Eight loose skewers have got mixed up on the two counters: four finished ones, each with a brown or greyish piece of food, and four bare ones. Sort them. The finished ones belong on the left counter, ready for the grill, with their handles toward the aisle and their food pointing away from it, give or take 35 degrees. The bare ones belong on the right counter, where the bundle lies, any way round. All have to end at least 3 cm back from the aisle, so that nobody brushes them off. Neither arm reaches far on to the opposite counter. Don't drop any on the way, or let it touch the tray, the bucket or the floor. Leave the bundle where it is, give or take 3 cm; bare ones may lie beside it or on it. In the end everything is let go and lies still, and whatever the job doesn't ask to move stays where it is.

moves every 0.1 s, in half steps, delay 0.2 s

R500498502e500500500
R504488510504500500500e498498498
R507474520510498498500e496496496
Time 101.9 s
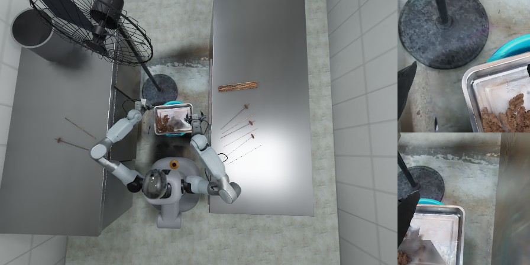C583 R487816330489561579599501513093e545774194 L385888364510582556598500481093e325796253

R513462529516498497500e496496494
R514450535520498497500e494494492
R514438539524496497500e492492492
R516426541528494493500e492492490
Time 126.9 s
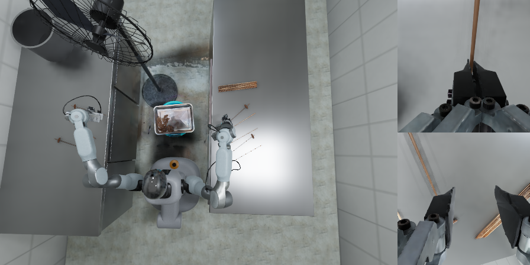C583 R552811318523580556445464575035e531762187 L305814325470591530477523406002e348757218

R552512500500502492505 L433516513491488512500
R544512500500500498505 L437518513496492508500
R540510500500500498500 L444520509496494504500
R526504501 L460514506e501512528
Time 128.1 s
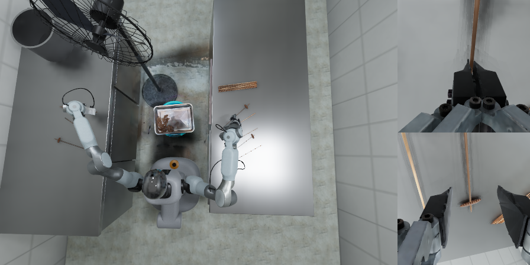C583 R566815319528578555443467575039e537767187 L284823330459589520484514402002e349763234

L494522496
Re514510503 L494516498e506500504
Re514510503 L494508498e506500504
hold
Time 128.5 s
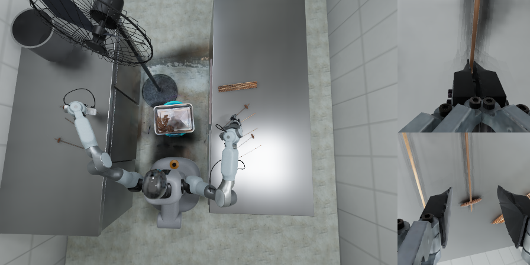C583 R566815318529578555443468576039e537767187 L283827330459589520484514402002e349763234

hold
hold
hold
R513520519500500500489 L500502500500500502512
R526540537500502500489 L500502500500500502512
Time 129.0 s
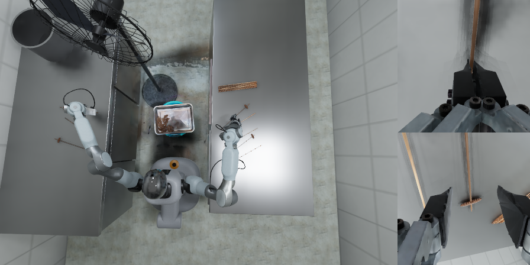C583 R566815319529578555443467576039e539768188 L283827329459589519485514402002e350763234

R519532525498502502492 L502502500500500500509
R517526523498500500487 L502494500
R521528533500500500489 L500486500
R515538521498500500492 L498470500
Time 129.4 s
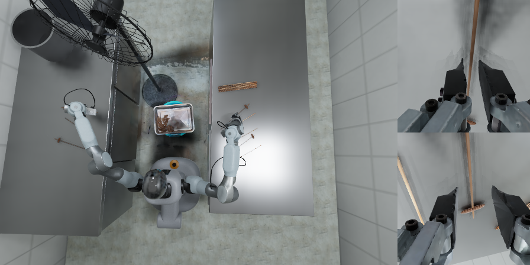C583 R570820325529578555444467576026e540769193 L283827329459589519485514402013e350763234

R506528506 L498460502
R500524500 L498452502502500500505
R498526498e514514497 L496450502500500500505
R502516494500500500482e514512493 L494468504
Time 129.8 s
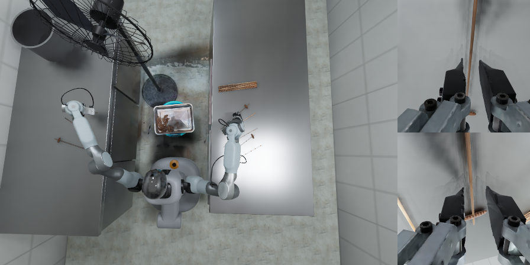C583 R572826328529578555444468576018e542771196 L284820329459589519484513402014e350763235

R502514490498500502482 L494488504
R500512492498500502490 L496500500
R500508494
R500492494 L496502498
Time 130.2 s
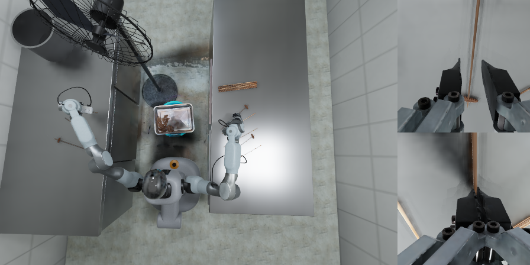C583 R572827327529578555444467576002e543772195 L283816330459589519484513402018e350764236

R500478496 L496502498
R502468498
R500468500
R500474500
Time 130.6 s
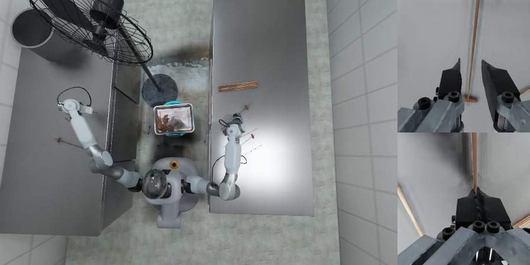C583 R572824326529579555444467576002e543771195 L283816330459589519484513402018e350764236

R500480500
R500484500
R500484500 Le510496500
R500484500 Le510496500
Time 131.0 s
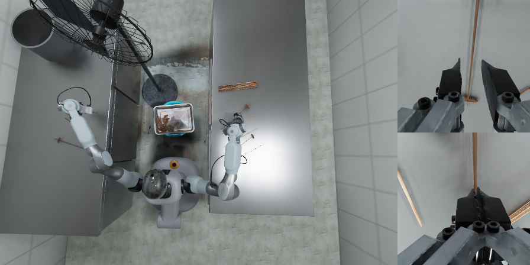C583 R572820326529579555444467576002e541770195 L283816330459589519484513402018e350764236

R500484500e508506502
R498490500e510508502 L506496504
R498496502
hold
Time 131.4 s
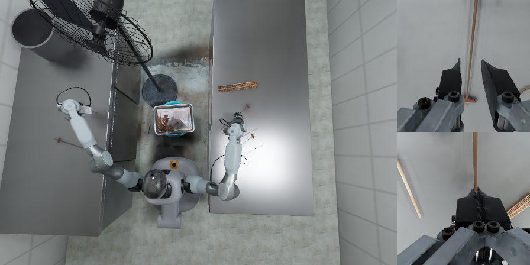C583 R572817326529579555444467576002e541770196 L283816329459589519485513402018e350764236

hold
hold
hold
hold
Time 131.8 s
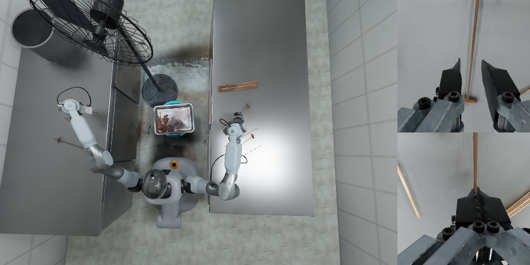C583 R572817326529579555444467576002e542770196 L283816330459589519484513402018e351763236

hold
R476484499 L520486495
R450466498 L542472492
R456468500 L536474496
R458470498502498502499 L540486496502500498500
R448470496500498508499 L554490490502500494500
R436456497500498508499 L569482489502504494500
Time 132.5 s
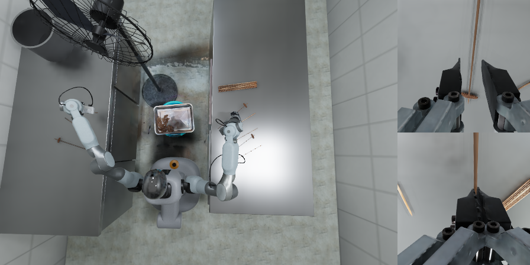C583 R564812326528579554444467576002e538767196 L290811328459589519485514402018e355761234

R462468500 L542490492
R460476500502498508499 L544494492504502492500
R444478495499496518499e496498502 L558494491507504486500
R434466497501496520499 L569484489507506484500
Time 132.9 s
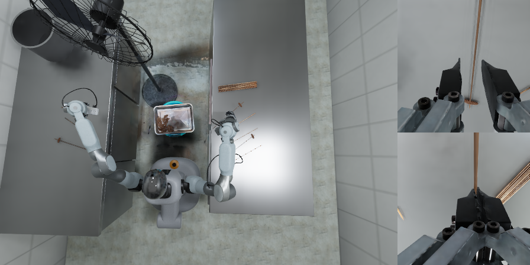C583 R555806325523580555445465576002e535765196 L300808327462590522484516403018e358758229

R456474500501498512499 L546492492504504490500
R456480500501498512499 L546494492504504490500
R438482497499496520499 L562492491507506484500
R430478497499496522499 L569486489507508482500
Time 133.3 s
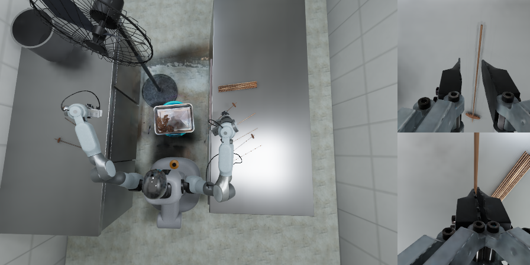C583 R543801324512583555448458574002e534764196 L311806325471592527482522404018e358755223

R456484500501498514499e482488499 L544492490505506488500
R454490500501498514499e482488495 L544494492505506488505
R440492495499498518499 L558492491507506482505
R430492495499496520499 L567488487507508480500
